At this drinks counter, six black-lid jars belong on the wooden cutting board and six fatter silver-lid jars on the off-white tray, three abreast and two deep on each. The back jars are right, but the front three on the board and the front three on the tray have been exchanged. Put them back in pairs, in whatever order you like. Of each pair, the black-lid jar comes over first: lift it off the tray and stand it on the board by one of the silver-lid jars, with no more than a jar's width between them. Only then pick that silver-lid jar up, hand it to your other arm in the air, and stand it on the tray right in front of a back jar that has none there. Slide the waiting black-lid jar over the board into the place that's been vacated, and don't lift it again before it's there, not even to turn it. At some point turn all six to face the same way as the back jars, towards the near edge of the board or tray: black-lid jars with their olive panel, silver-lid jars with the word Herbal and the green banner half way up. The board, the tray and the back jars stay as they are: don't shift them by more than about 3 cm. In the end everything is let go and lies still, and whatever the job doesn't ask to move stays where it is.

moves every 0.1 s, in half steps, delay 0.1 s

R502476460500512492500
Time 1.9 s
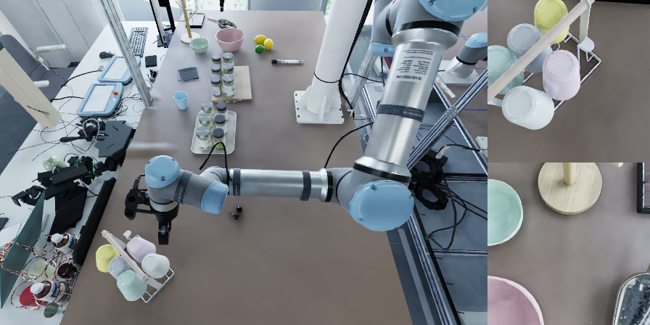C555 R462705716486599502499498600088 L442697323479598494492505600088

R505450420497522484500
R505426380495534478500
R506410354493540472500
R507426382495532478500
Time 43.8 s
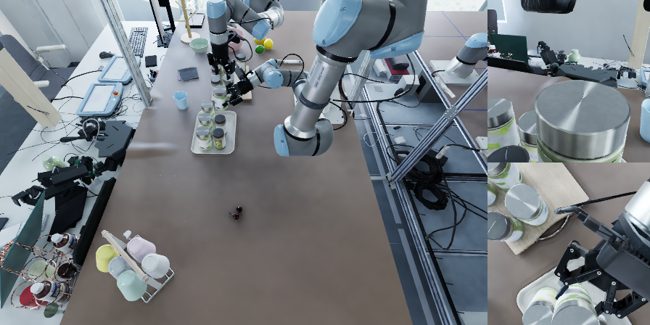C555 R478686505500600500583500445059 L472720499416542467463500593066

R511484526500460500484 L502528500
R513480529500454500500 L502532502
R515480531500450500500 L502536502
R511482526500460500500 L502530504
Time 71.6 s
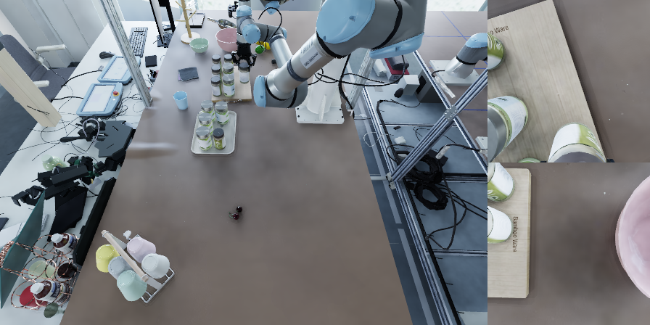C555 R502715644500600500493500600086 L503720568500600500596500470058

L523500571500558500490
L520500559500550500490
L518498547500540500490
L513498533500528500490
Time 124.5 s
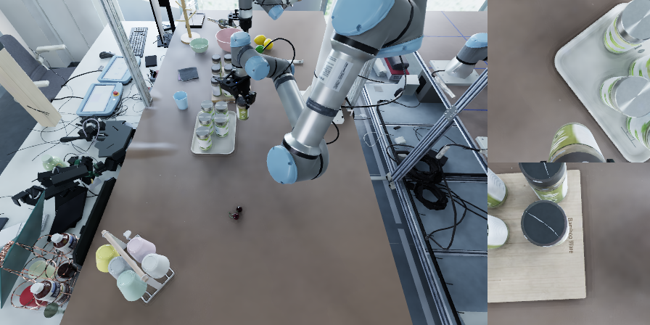C555 R504714617500600500500500600086 L501703473500600500421500562058

L486526551500470500490
L483532565500462500490
L481538579500454500490
L480544593500448500490
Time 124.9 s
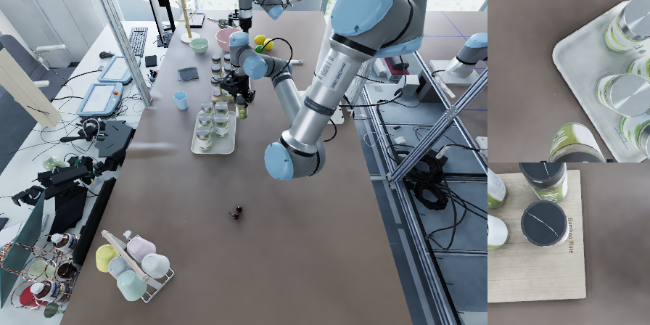C555 R504714617500600500500500600086 L499705478500600500415500553058

L478548605498442500490
L481550617498436500490
L483552627498430500490
L485552635500426500490
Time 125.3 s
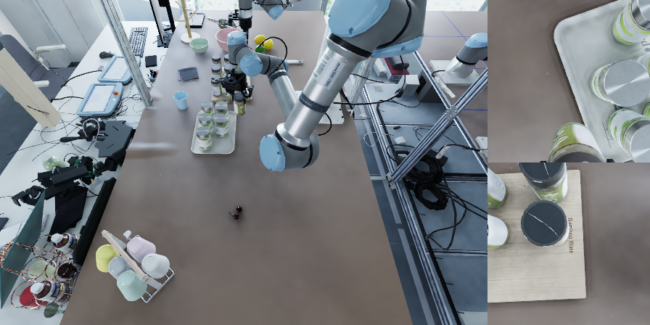C555 R504714617500600500500500600086 L497711490500600500405500532058

L490552643500424500490
L494550646500422500490
L498548650500422500490
L502544652500420500490
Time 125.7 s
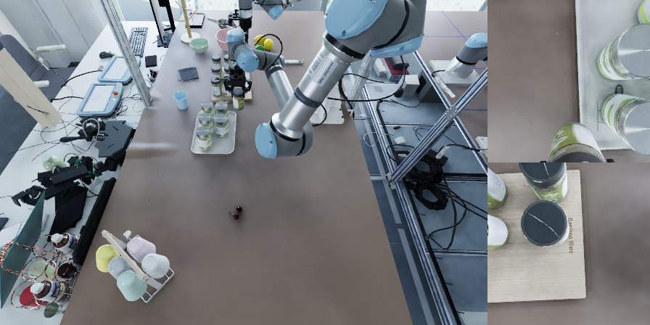C555 R504714617500600500500500600086 L495717507500600500400500501058

L508540652500422500490
L512536648500422500490
L516532643500424500490
L518528637500428500490
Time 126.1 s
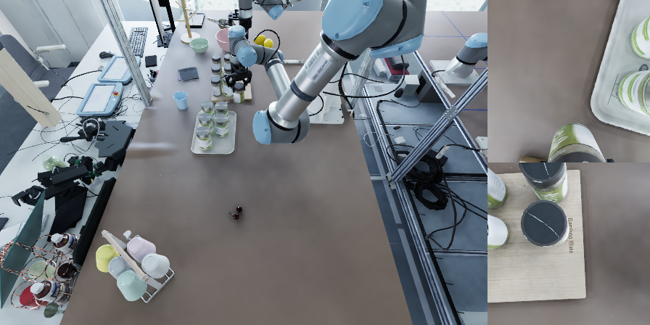C555 R504714617500600500500500600086 L496722525500600500405500469058

L519524629500432500490
L521520619500438500490
L522516607500444500490
L522512595500450500490
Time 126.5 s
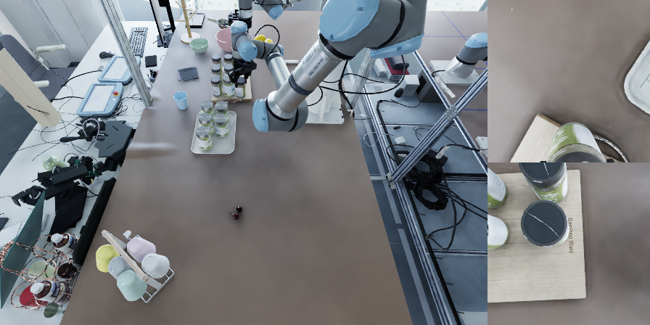C555 R504714617500600500500500600086 L498725541500600500418500443058

L519508581500458500490
L517506565500466500490
L512504546500474500490
L509502530500484500490
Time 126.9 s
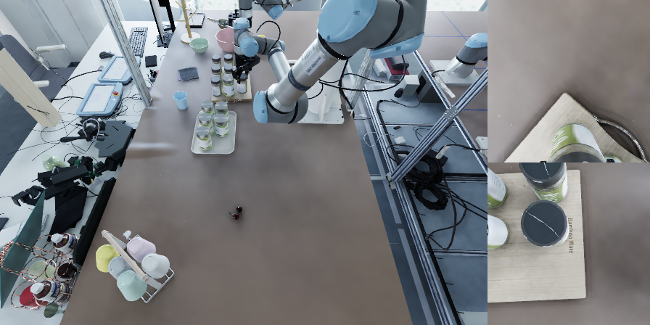C555 R504714617500600500500500600086 L500726551500600500430500429058

L505502516500490500490
L502500510
L502500504
hold
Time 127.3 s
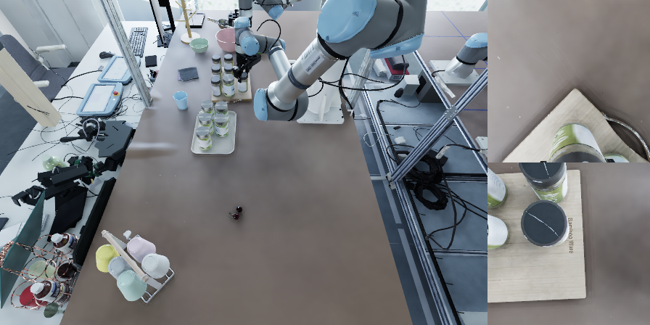C555 R504714617500600500500500600086 L501727554500600500434500425058

hold
hold
hold
hold
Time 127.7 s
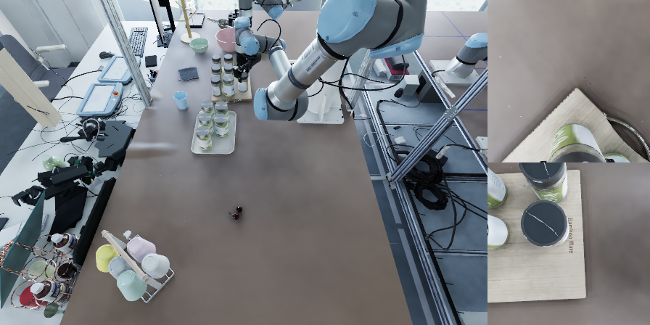C555 R504714617500600500500500600086 L501727554500600500434500425058

L500512500
L500524500
L500530500
L498532500
L498530498
L498526498
